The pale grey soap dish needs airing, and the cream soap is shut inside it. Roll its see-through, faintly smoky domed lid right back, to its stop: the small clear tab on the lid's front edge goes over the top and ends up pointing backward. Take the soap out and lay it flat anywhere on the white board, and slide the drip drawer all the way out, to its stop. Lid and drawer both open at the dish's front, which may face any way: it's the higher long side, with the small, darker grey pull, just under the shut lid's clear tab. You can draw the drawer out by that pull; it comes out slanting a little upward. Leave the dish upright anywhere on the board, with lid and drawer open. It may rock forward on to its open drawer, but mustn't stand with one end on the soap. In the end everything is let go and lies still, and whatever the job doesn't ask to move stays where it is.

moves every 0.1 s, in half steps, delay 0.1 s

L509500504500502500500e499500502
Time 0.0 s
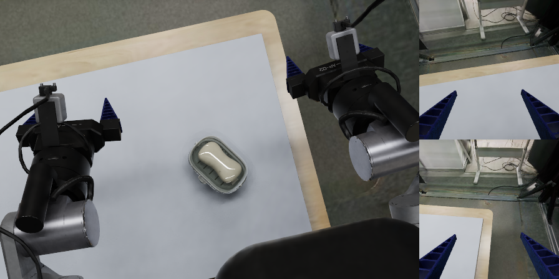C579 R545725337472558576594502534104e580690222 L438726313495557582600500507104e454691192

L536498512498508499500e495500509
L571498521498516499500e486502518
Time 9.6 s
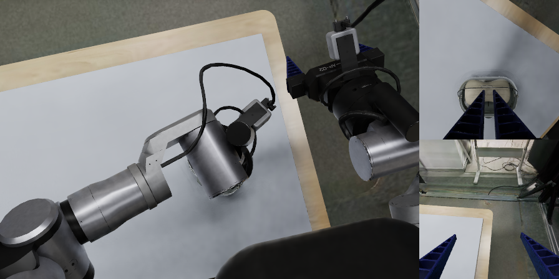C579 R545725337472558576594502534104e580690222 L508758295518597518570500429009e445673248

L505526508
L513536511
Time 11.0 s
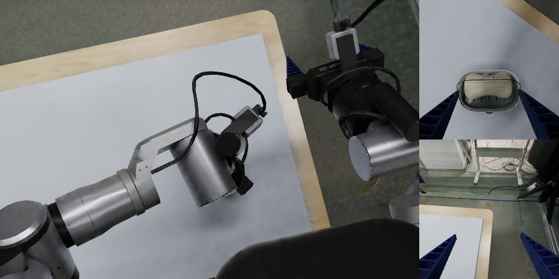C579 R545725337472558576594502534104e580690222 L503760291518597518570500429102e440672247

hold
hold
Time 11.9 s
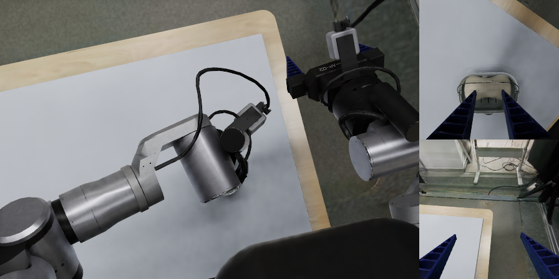C579 R545725337472558576594502534104e580690222 L506758294518597518570500429026e443672249

L508510512500500500483
L503512508500500500494
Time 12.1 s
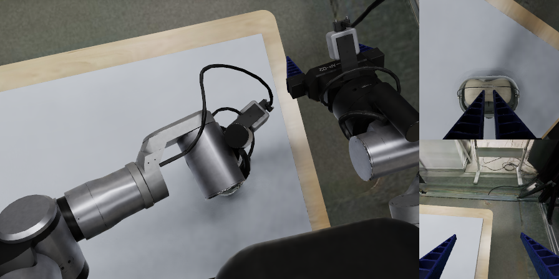C579 R545725337472558576594502534104e580690222 L507759295518597518570500429010e444672249

L501508503
hold
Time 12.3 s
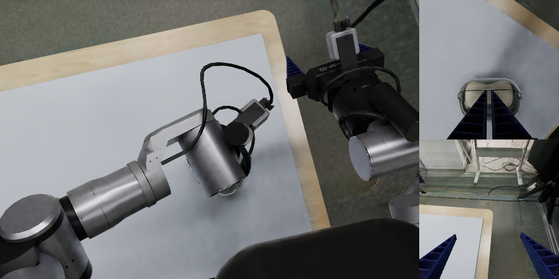C579 R545725337472558576594502534104e580690222 L507760295518597518570500429008e445672249

hold
hold
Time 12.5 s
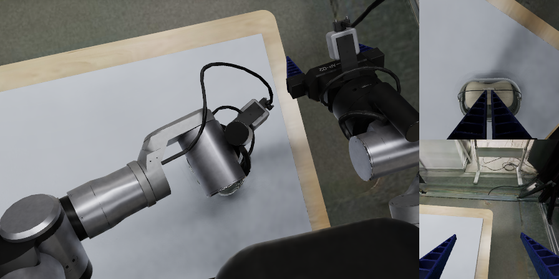C579 R545725337472558576594502534104e580690222 L507760295518597518570500429008e445672249

L504504500
L506510502
L507514505
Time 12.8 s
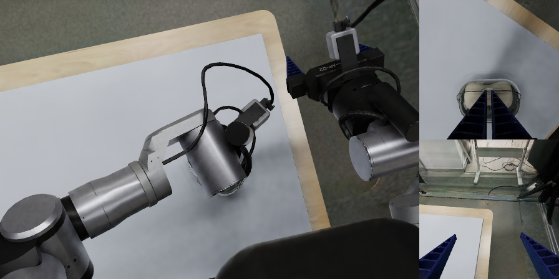C579 R545725337472558576594502534104e580690222 L508761295519597518570500429008e446672249

L506516507
L505516508
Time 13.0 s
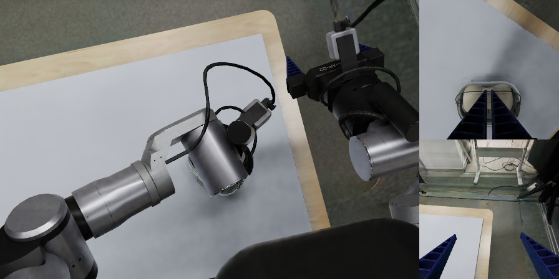C579 R545725337472558576594502534104e580690222 L509762296519597518570500429008e447673249

L507514509
L505514508
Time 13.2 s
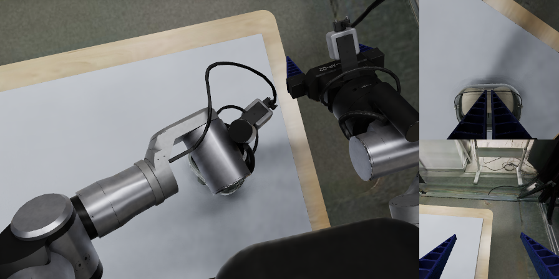C579 R545725337472558576594502534104e580690222 L509765297518597518570500429008e449673250

L505514508
L500508504
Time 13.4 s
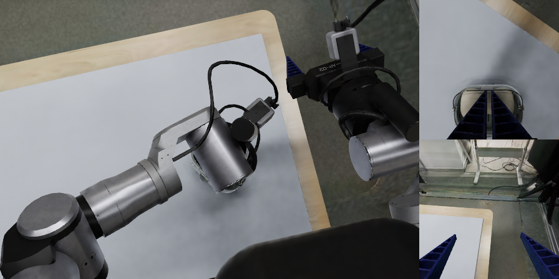C579 R545725337472558576594502534104e580690222 L510766298519597518570500429008e450673250

hold
hold
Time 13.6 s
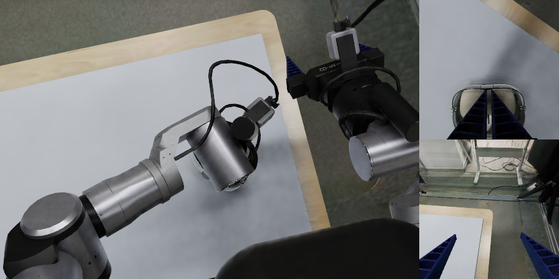C579 R545725337472558576594502534104e580690222 L510766298518597518570500429008e451673250

hold
L496492499
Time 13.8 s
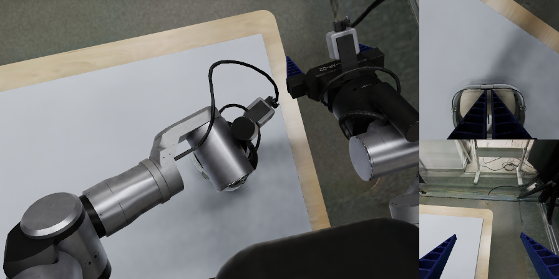C579 R545725337472558576594502534104e580690222 L510766298518597518570500429008e451673250

L493484495
L491474495500500500540
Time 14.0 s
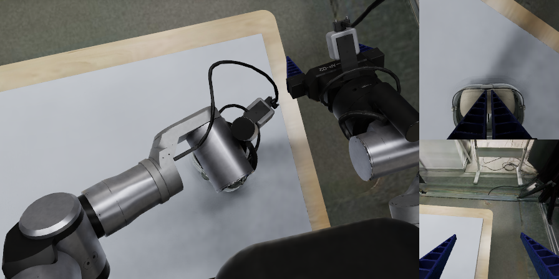C579 R545725337472558576594502534104e580690222 L510765297518597518570500429008e449673250

L490468494500500500540
L485470488501500498540
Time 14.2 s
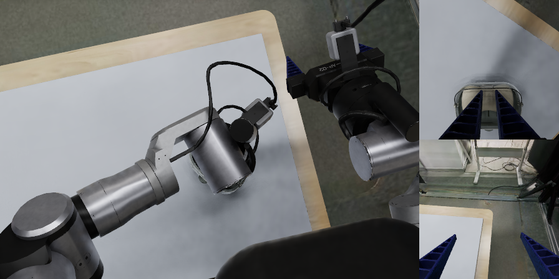C579 R545725337472558576594502534104e580690222 L508762296518597518570500429041e447672250

L479476481501500498540
L475492475500498500540
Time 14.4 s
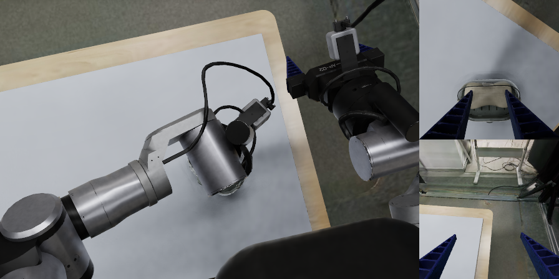C579 R545725337472558576594502534104e580690222 L506759294519597518570500429069e443672249

L473504475500500500534
L484506481500500500518
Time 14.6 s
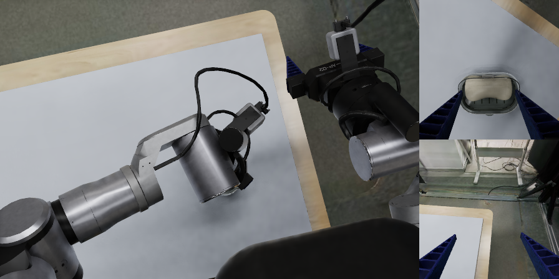C579 R545725337472558576594502534104e580690222 L504760292519597518570500429096e440672247

L494504493500500500507
hold
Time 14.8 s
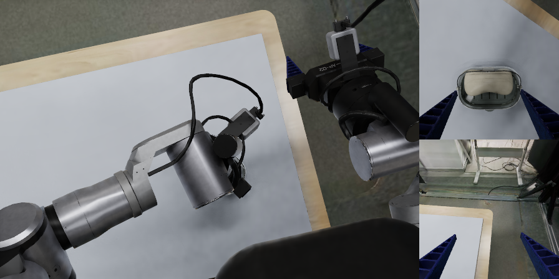C579 R545725337472558576594502534104e580690222 L503760291518597518570500429102e439672247

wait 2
L496514499
L491530495
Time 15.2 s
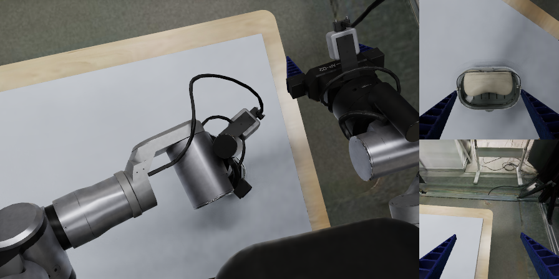C579 R545725337472558576594502534104e580690222 L503761291519596518570500429103e439673246

L493534495
L501530498
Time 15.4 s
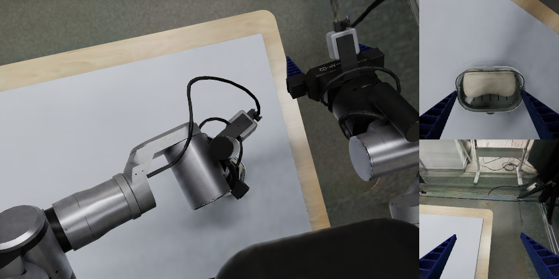C579 R545725337472558576594502534104e580690222 L502764290519597518570500429103e440673245

L504524501
L502522501
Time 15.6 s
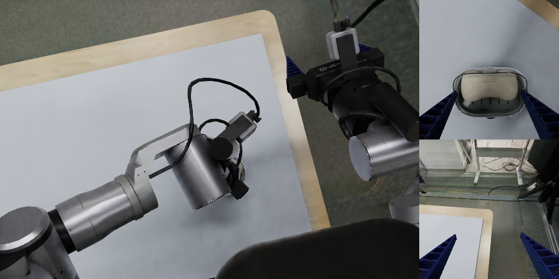C579 R545725337472558576594502534104e580690222 L502767291519597518570500429103e441674245

L502516501500500500495
L500512500500500500495
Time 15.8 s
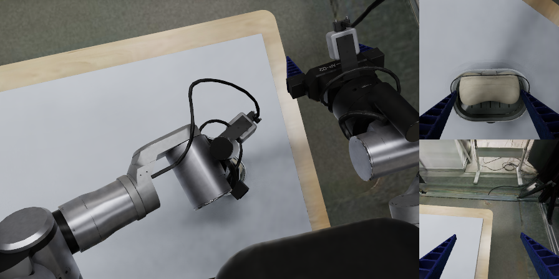C579 R545725337472558576594502534104e580690222 L502769291519597518570500429101e442675245

L501506498500500500485
L501502498500500500487
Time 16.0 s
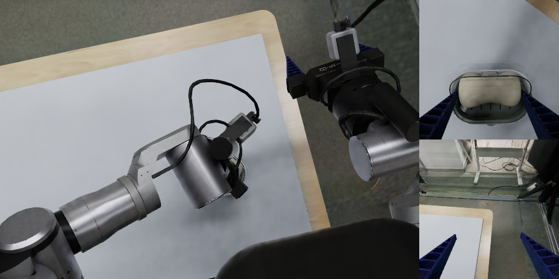C579 R545725337472558576594502534104e580690222 L502769291519597518570500429095e442675245

L503502499500500500492
L503502499500500500492
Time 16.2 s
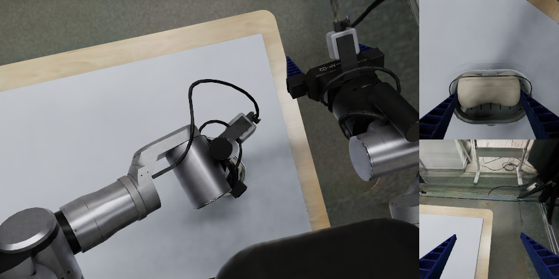C579 R545725337472558576594502534104e580690222 L503769291519597518570500429095e442675245

L501500498500500500492
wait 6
L498494499
L497486497
L494466498
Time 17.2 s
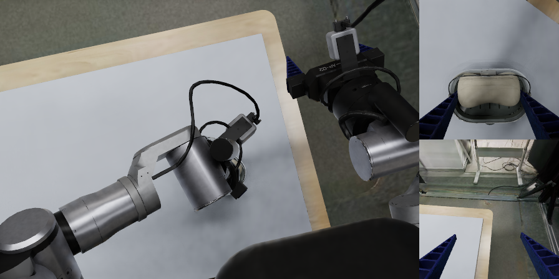C579 R545725337472558576594502534104e580690222 L502768290518597518570500429095e441675245

L492450499
L472440521506500496490
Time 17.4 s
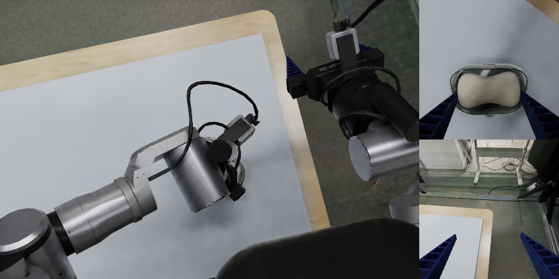C579 R545725337472558576594502534104e580690222 L501764289518597518571500429095e438673245

L451440537507500492490
L411462553509500493490
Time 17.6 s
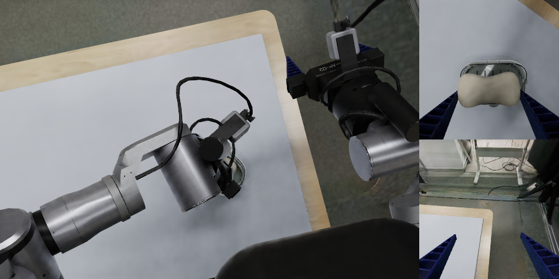C579 R545725337472558576594502534104e580690222 L495758292520596520571500429095e432670244

L391482560510500491490
L374506558507498492490
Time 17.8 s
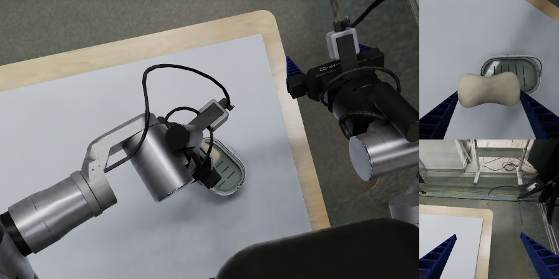C579 R545725337472558576594502534104e580690222 L484756298524594523570500428095e425666242

L375522556507498492490
L414556539508496495490
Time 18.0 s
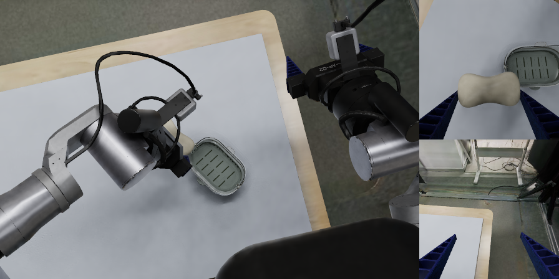C579 R545725337472558576594502534104e580690222 L472758304527593525569499427095e420664240

L453584522508494495490
L489584502505498491490
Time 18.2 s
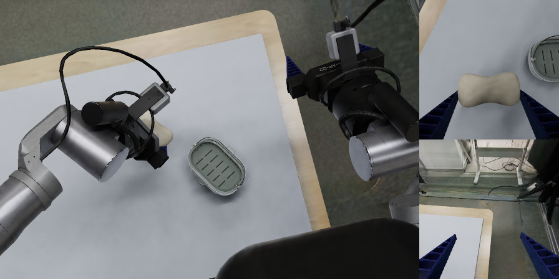C579 R545725337472558576594502534104e580690222 L467766307529591529570500428095e421666239

L489570500505498493490
L497544501
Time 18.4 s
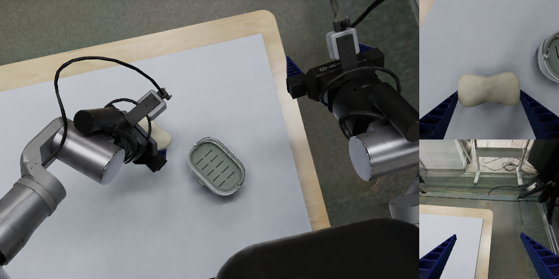C579 R545725337472558576594502534104e580690222 L466774307531590530570500428095e424670238

L498526499
L501510503
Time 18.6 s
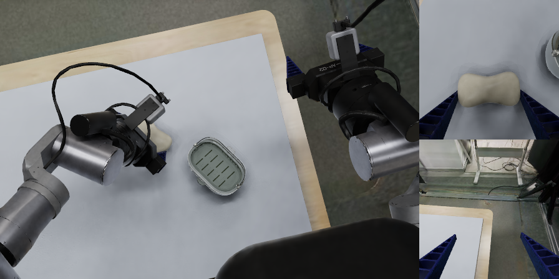C579 R545725337472558576594502534104e580690222 L465777306531590531570500429095e426671238

L504502501
L503500503
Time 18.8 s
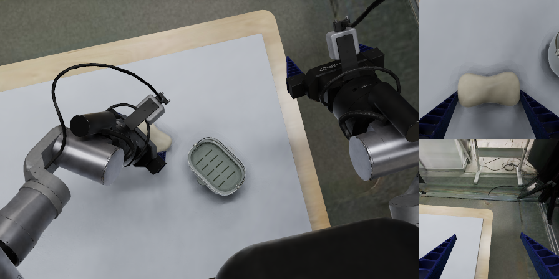C579 R545725337472558576594502534104e580690222 L465777306531590531570500429095e426671238

L503500503
L503500503
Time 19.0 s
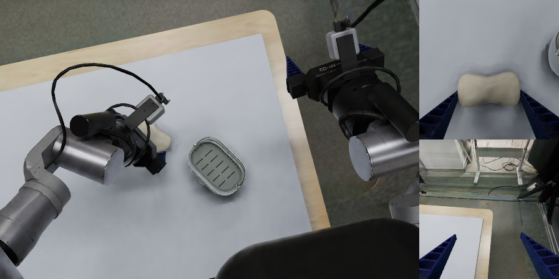C579 R545725337472558576594502534104e580690222 L465777306531590530570500429095e426671238

L505498504
L505498504
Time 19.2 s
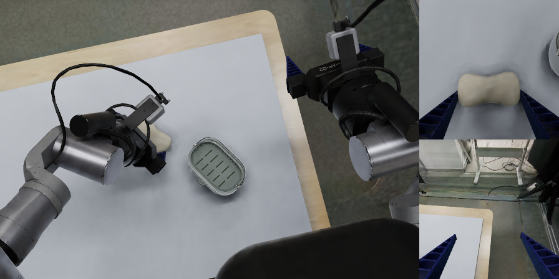C579 R545725337472558576594502534104e580690222 L465777306531590531570500429095e426671238

L503498503
L503498503
L504498501
L505498504
L503498503
hold
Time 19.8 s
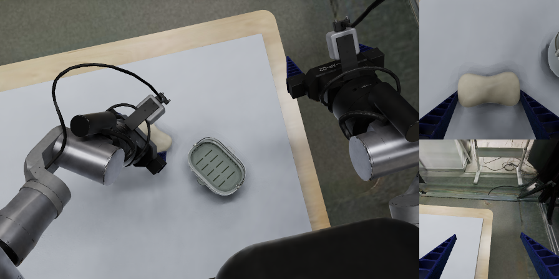C579 R545725337472558576594502534104e580690222 L465777306531590531570500429095e426671238

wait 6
L502500501500500500514
L502500501500500500509
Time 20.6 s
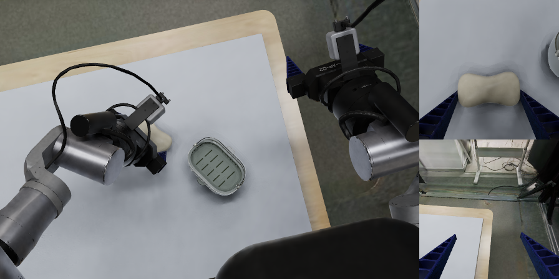C579 R545725337472558576594502534104e580690222 L465777306531590531570500429096e426671238

L500486500500500500507
L498472499
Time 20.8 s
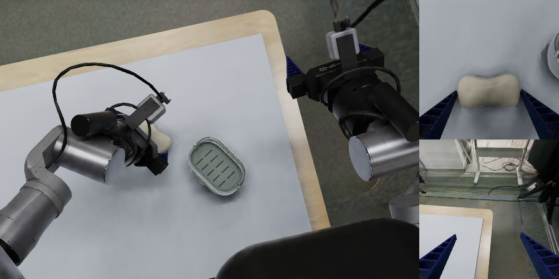C579 R545725337472558576594502534104e580690222 L466777306531590531570500429102e426671238

L496446500496500505500
L497424501492500510500
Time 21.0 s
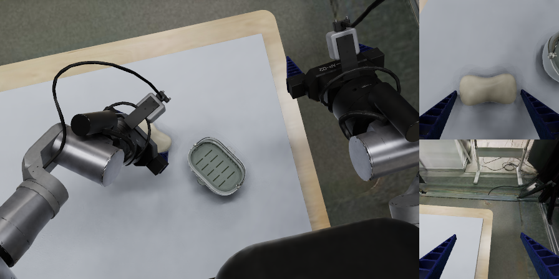C579 R545725337472558576594502534104e580690222 L465772306530591529571499430103e423668238

L531432469492502510500
L560452429491502512500
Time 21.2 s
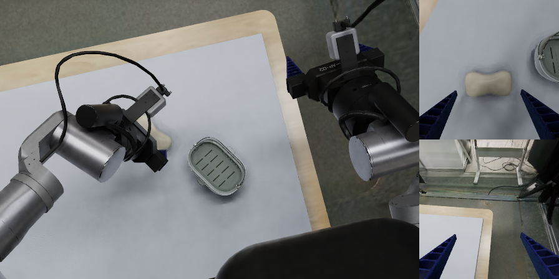C579 R545725337472558576594502534104e580690222 L467763305526593527572500430103e420666239

L583482403489504511500
L587498403488504508500
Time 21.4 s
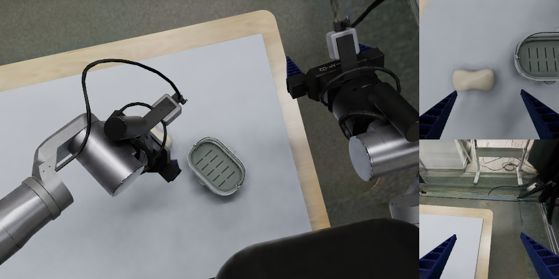C579 R545725337472558576594502534104e580690222 L475761295521595524571501430103e420666238

L581504418488502508460
L570502437489502511460
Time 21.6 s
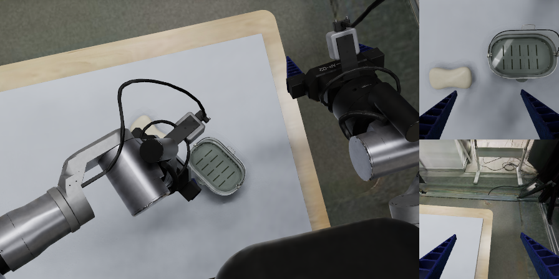C579 R545725337472558576594502534104e580690222 L484761287519596519571500430089e424669238

L549502457489502511473
L535500471489502511492
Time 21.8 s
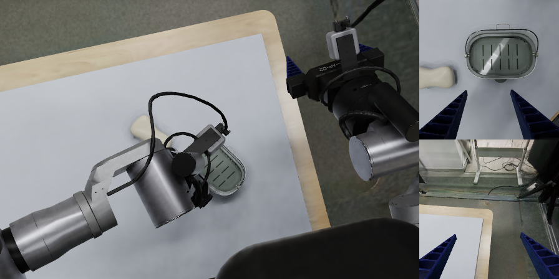C579 R545725337472558576594502534104e580690222 L490761281516598515570500429064e428671240

L511502487493500508500
L501502496
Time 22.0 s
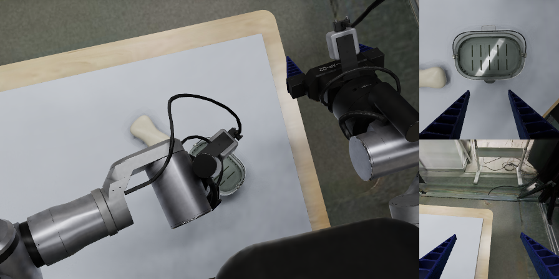C579 R545725337472558576594502534104e580690222 L493761280513598512570499429063e431672242

L494504500
L496502499
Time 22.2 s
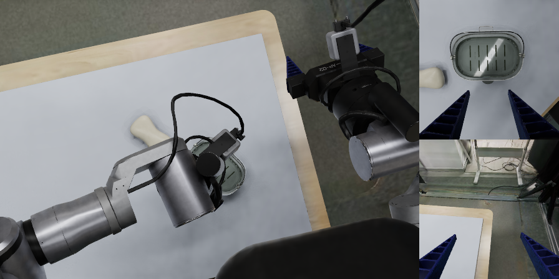C579 R545725337472558576594502534104e580690222 L492761280513598512570500429063e432672242

L496502499
L496502499
L496502499
L496502499
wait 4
L498512499500500500472
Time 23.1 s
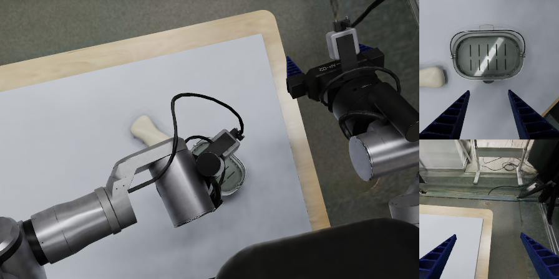C579 R545725337472558576594502534104e580690222 L492761280512599512570500429063e432672242

L498526499500498500472
L501534498500498500484
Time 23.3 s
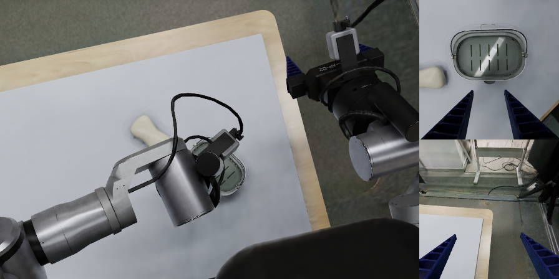C579 R545725337472558576594502534104e580690222 L492764280512599512571500429037e432673242

L504534500
L506526500
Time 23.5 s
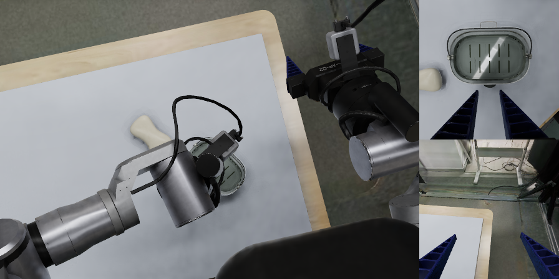C579 R545725337472558576594502534104e580690222 L492767280512599513571501429035e434674241

L506518502
L505510504501500498493
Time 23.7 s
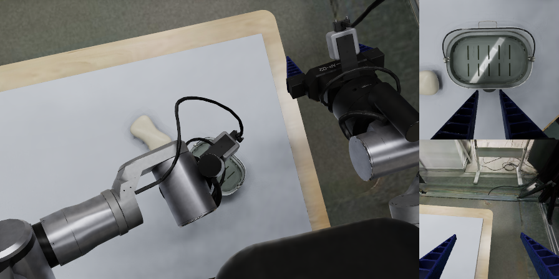C579 R545725337472558576594502534104e580690222 L492769280512599512571500429035e435675241

L505504504501500498493
L507500503500500500486
